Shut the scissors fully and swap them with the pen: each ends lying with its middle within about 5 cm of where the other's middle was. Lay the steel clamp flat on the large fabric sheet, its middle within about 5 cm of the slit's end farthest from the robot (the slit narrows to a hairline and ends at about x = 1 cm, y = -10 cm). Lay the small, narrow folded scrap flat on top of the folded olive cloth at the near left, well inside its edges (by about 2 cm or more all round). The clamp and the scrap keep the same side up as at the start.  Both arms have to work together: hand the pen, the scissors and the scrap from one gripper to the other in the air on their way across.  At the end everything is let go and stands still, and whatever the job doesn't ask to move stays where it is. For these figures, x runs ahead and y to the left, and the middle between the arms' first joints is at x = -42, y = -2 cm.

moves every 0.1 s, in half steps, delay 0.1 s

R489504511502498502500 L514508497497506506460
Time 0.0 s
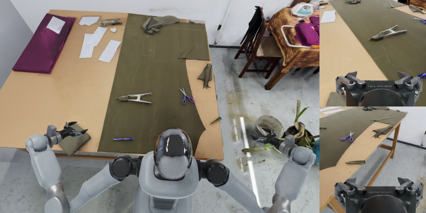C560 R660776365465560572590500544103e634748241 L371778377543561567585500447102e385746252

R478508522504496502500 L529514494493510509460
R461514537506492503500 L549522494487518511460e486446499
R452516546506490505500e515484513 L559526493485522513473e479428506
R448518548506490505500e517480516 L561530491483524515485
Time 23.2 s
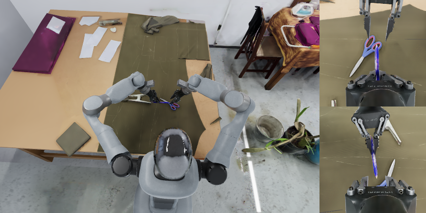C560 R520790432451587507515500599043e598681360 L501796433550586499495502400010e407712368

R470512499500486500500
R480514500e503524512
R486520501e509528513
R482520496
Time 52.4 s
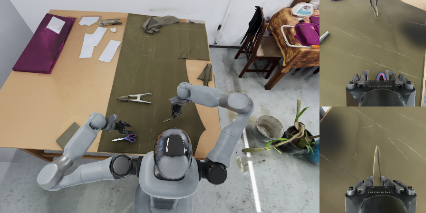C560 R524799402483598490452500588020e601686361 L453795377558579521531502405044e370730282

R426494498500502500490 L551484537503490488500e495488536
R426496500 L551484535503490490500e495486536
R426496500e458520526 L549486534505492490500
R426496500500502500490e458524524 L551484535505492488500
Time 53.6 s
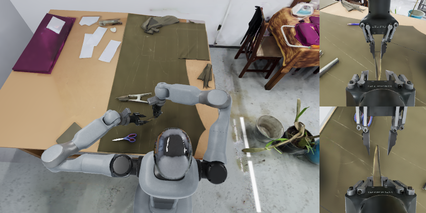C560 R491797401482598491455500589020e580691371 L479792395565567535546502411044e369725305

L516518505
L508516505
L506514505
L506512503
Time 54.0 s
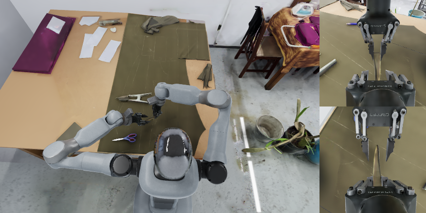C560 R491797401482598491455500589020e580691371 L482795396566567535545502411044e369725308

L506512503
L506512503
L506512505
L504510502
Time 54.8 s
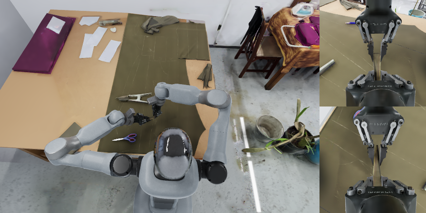C560 R491797401482598491455500589020e579691371 L484797397566567535545502411016e370724312

L498504500500500500485
L498502500500498500486
L498502498
hold
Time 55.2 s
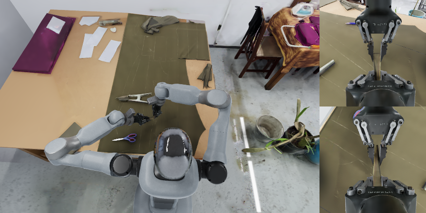C560 R491797401482598491455500589020e579691371 L484797397566567535546502411015e370724312

hold
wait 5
R500500500500500500530
R500500500500500500530
R502500500500500500524
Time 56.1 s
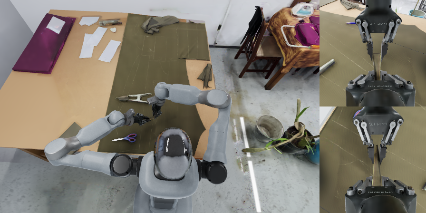C560 R491797401482598491455500589033e579691371 L484797397566567535546502411015e370725312

R500500500500500500507 L500496502
L500498502
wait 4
R504484502 L484498499500496500490
R508466505 L466498495500492500490
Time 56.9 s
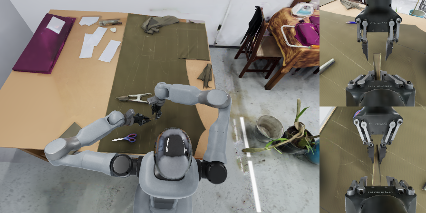C560 R491797401482598490455500589048e580691371 L483798397565567536546502411015e370725310

R521450508502502502500 L449498488500488500490
R535444511500504502500 L441498485500486500490
R554460507498508504500 L439498485500484500490
R562476507499510506500 L437496485500484500490
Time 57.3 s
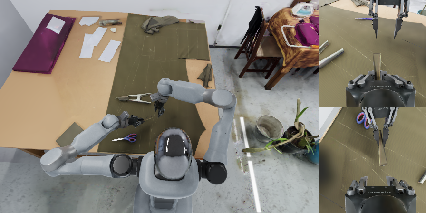C560 R497788402481598490457500590048e585687367 L472798395561567542555502416015e369726297

R572492504497510508500 L437498483498484500490
R572496502497508508500 L435498484498482500490
R574500502497510506500 L437498485500482498490
R572498502497510506500 L437500485500484498490
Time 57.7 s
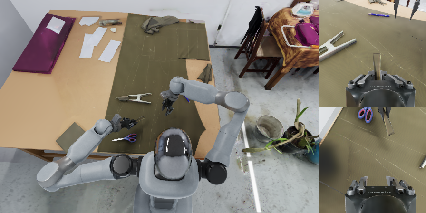C560 R510785403475596490463500593048e600686362 L458797392556567549565502424015e371728280

R574498502497510506500 L435500482500484500490
R574498504497510506500 L433498484500482500490
R572498502497510508500 L435498484500484500490
R574500502497510508500 L435498484500484500490
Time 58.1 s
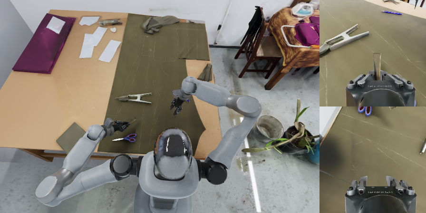C560 R525784404469595490469500595048e613688355 L444797389550567555574501432015e375729265

R574500502497510506500e552506458 L433500486500482500490
R572498502497510506500 L431500486500482500490
R572498502497510508500 L431500486500482500490
R574498504497512508500 L431500486500482500490
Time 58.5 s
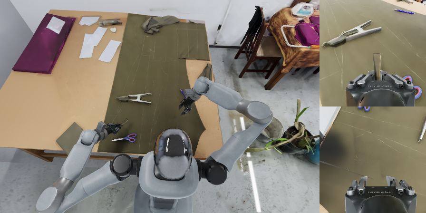C560 R539784404464593491476500597048e624690347 L431797386542567561582501442015e381729253

R574498504497512506500 L431500486500484500490
R574498506499510506500 L431500486500484500490
R574498506499510508500 L429500486500482502490
R576498507499512508500 L429500484500482500490
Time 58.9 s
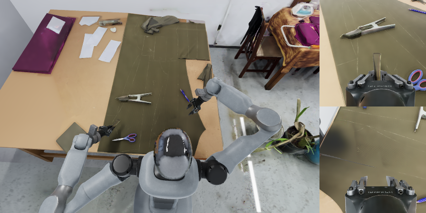C560 R554783405458591492482500598048e633693338 L417797383535567566588501452015e386728245

R576498509499512508500 L431500484500482500490
R574498506499512508500 L429500486498482500490
R576498507499512506500 L431498486498482500490
R576498507499510506500 L429500486500482500490
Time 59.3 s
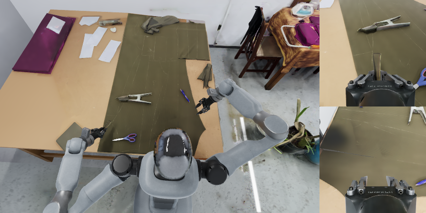C560 R568782405452588495490500599048e639697330 L403796380526567570593501464015e391728240

R574498506499510508500 L429500484500482500490
R576498507499512508500 L429500484500482500490
R576498507499512506500 L429498484500482500490
R574498506499512506500e512504473 L429498486500482500490
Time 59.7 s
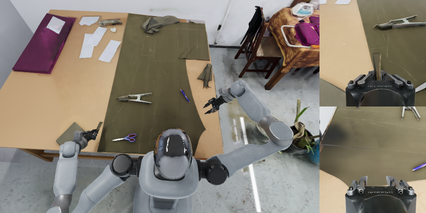C560 R583782406448585498496500600048e644701323 L389797376517567572597501476015e394728236

R574498506501512508500e510502477 L427498486500482500490
R576498507501512508500 L427500486500482500490
R564500506499510506500 L427500484500482500490
R548500506500508504500 L429498484500482500490
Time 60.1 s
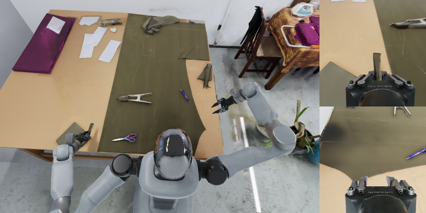C560 R597781407443582502503500600048e646702318 L375796373508567574599501488015e396729234

R526502502 L427498484500480500490
R510502501 L427498486500480500490
Re496484502 L429498484500482500490
Re494482503 L429498484500482500490e498488502
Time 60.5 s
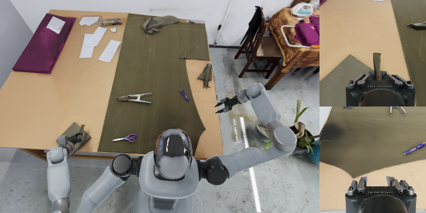C560 R601781408442581503506500600048e646703317 L361796370499567574600501501015e397730233

R504502498 L427498484500482500490e496484502
L427500484500484502490
L435508486500484502490
L441516487500484500490
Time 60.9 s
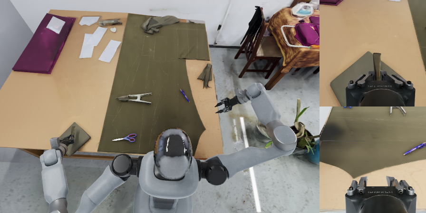C560 R602781408442581503506500600048e646701318 L346796367489567573599502513015e396729234

Re492480503 L470514493500492498490
Re492478505 L480524496500496500490e493492507
L484534499500496500490e491494509
L489530493
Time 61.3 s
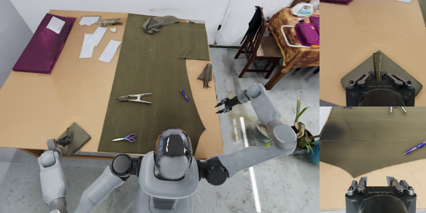C560 R602781407442581503506500600048e645699318 L339800366484566573598502519015e395730235

L494524495
L498524502
Re492480505 L500526500
Re492478505 L498518500
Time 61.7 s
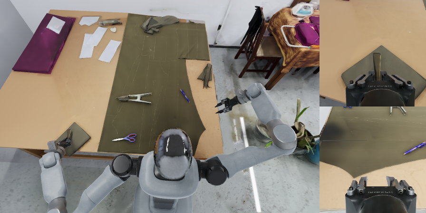C560 R602781407442581503506500600048e645699318 L338805365484567573598502520015e395730236

L500514500
L500514502
L500514502
L500514500
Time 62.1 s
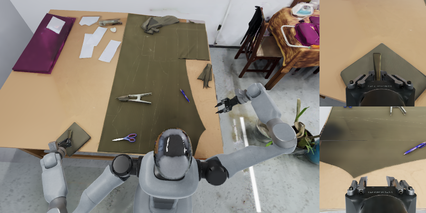C560 R602781407442581503506500600048e644697319 L338807365484567573598502520015e394731236

Re492482505 L500514500
Re489480507 L502512500
L502506502
hold
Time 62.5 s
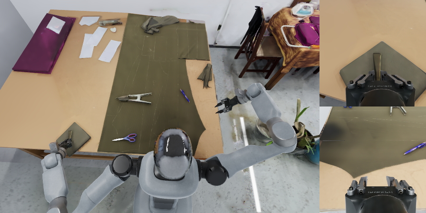C560 R602781407442581503506500600048e643695319 L338809365484567572598502520015e394732236

hold
hold
hold
hold
hold
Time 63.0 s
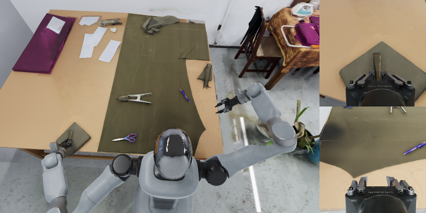C560 R602781407442581503506500600048e643694319 L338809365484567572598502520015e394732236

hold
hold
L500500500500498500528
L500500500500498500528
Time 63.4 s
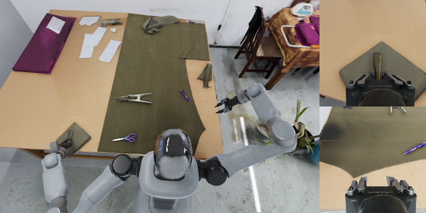C560 R602781407442581503506500600048e643694319 L338810365484567572598502521017e394732236

L502500500500500500522
L500500498500500500507
hold
hold
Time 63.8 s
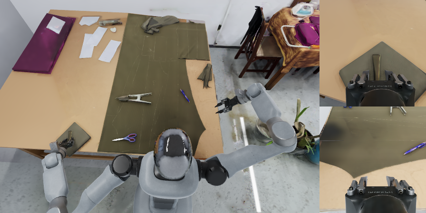C560 R602781407442581503506500600048e643694319 L338810365483567572598502521041e394732236

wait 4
L500482500
L500466500
L505444508500504500500
L513436515500506500500
L529450531502514500500
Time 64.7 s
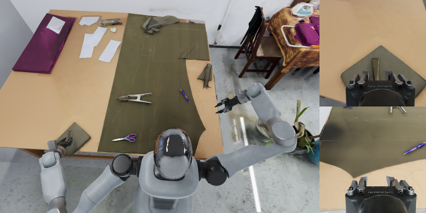C560 R602781407442581503506500600048e643694319 L338802365485568572598501520041e394730236

L547468542500520500500
L550488548500524502500
L552496551500524502500
L552504547498522500500
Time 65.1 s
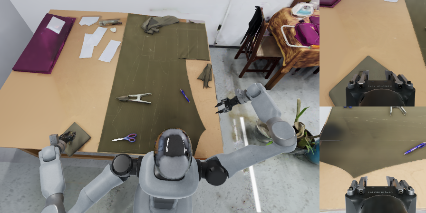C560 R602781407442581503506500600048e643694319 L347797374495567574600502506041e391727240

L552506547498524500500
L550504547500524500500e473512538
L548506546500522500500e473518538
L550504548500522498500
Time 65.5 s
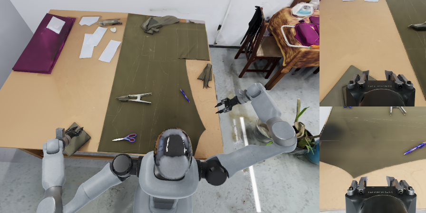C560 R602781407442581503506500600048e643694319 L358798383507568573599502488041e385727247

L552504549498524500500
L548504546498524500540
L550504547500524500540
L548506546500522502540e476514550
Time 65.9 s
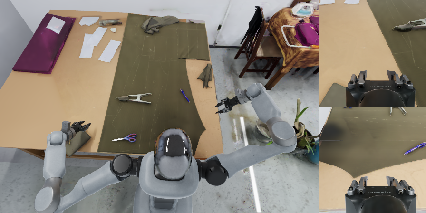C560 R602781407442581503506500600048e643694319 L370798393520568570596501471062e379728256

L550508547498522500530e477516552
L550502548500522500519
L546504548500522500509
L548504546500524500500
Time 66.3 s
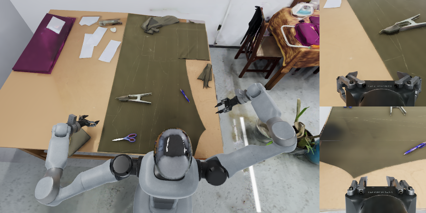C560 R602781407442581503506500600048e643694319 L380799403532568566590501456100e374729268

L548504546500524502500
L548504546498522500500
L548506546498522500500
L546506548500522502500
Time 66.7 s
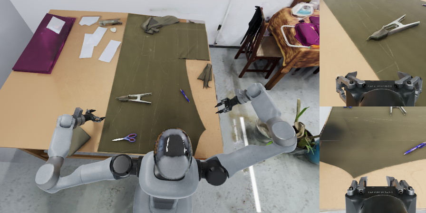C560 R602781407442581503506500600048e643694319 L391800412543569559580501440101e370728282

L546506546500522502500
L548504546500522500500
L546506546498522500500
L546506546498522502500
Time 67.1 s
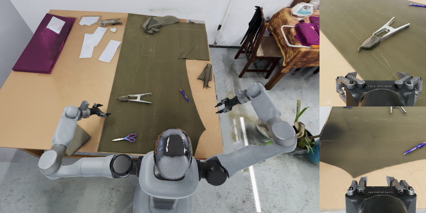C560 R602781407442581503506500600048e643694319 L402801422552569551569502428101e369726298

L546506548500522502500
L546508546500524500500
L544508546498522500500
L542506548498520502500
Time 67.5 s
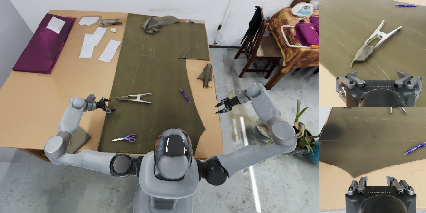C560 R602781407442581503506500600048e643694319 L413802431560569541555501417101e371724315

L544506548500522502500
L546506548500522502500e536484593
L544508548500522502500e542482594
L542504550500522502500
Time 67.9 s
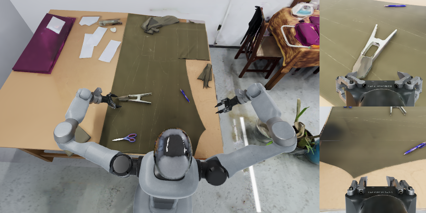C560 R602781407442581503506500600048e643694319 L425803440565570529540501408101e377723334

L536504547500518502500
L517506532500510502500
L514502527500508500500
L520500526500510500500
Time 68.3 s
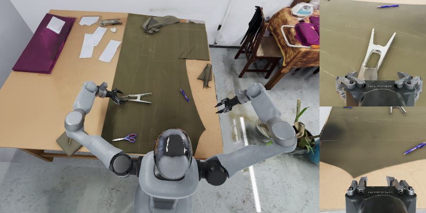C560 R602781407442581503506500600048e643694319 L432804448568570521528501404101e385722348

L526498526502510500500
L516498521502508500500e533492539
L509500515e527488530
L505502512500504504500
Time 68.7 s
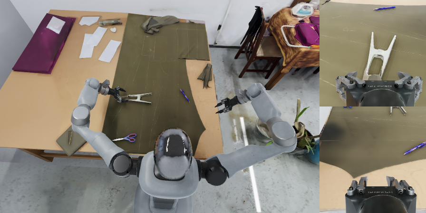C560 R602781407442581503506500600048e643694319 L436804452570570516521502402101e392722356

L507500511500504502500
L509500511500504500500
L509502511500504500500
L509500513500504500500
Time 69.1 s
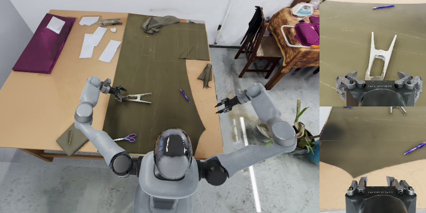C560 R602781407442581503506500600048e643694319 L437805453569571514519501402101e395722359

L511496511
L505498508500502500500e517492516
L504498504e513490511
hold
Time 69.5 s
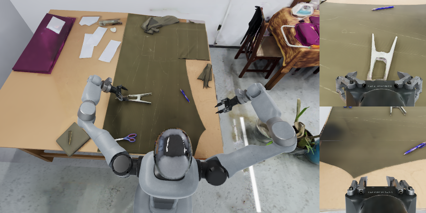C560 R602781407442581503506500600048e643694319 L439804455570570513517501401101e398722362

hold
hold
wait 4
L512508499
L522518496
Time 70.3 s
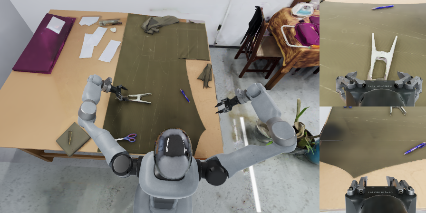C560 R602781407442581503506500600048e643694319 L439805455570571513517501401101e398721363

L533530493
L539538489
L537540491
L535534493
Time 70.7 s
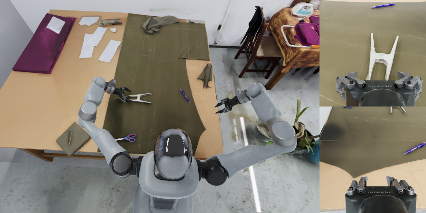C560 R602781407442581503506500600048e643694319 L445810455570571513517502401101e399722363

L526528496
L520524498e513496511
L510514499500500500460e511492509
L502506498500500502460
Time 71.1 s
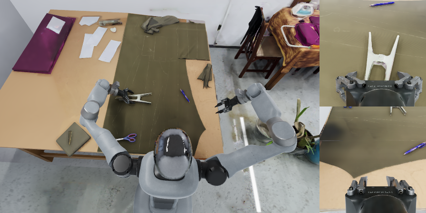C560 R602781407442581503506500600048e643694319 L451815454570570513517501401097e400723365

L500500500500500500460
L500500500500500500460
L498502500500500500460
L498502500500500500460
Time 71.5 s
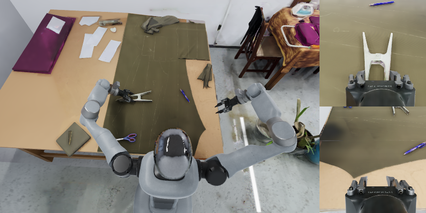C560 R602781407442581503506500600048e643694319 L451815454570571513516502401062e401722365

L498502500500500500460
L500502500500500500460
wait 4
L500486500
L500472500
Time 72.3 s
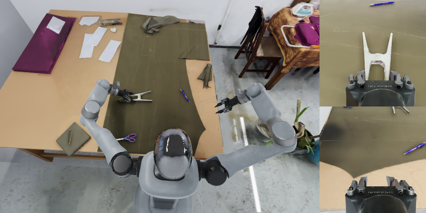C560 R602781407442581503506500600048e643694319 L451815454570571513516502401062e401722365

L500450500
L500436500
L502444502
L504458500
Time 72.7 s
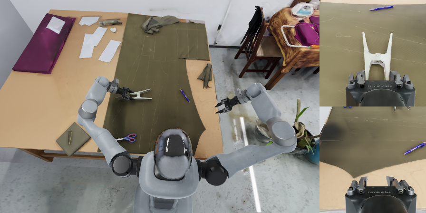C560 R602781407442581503506500600048e643694319 L450806454569571513517502401062e399718363

L502478498
L500488500
L500494500
L500494500
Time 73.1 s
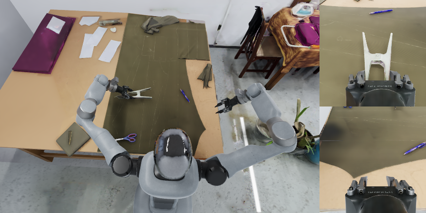C560 R602781407442581503506500600048e643694319 L451803454569571513516502401062e398716362

L500494500
L500494500
L502496500
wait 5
L515498493500498500490
L530498482500494500490
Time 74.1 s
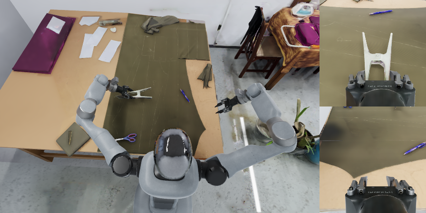C560 R602781407442581503506500600048e643694319 L451802454570571513517502401062e398715362

L549496468500494500490
L562498457498494500490
L570496454498496498490
L570496454500496498490
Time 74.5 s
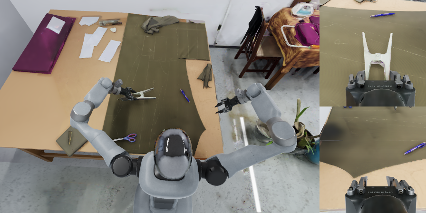C560 R602781407442581503506500600048e643694319 L460801449568571518524502403062e393711356

L568498456500494500490
L568496454498496500490
L568496456498496498490
L566496458500496498490
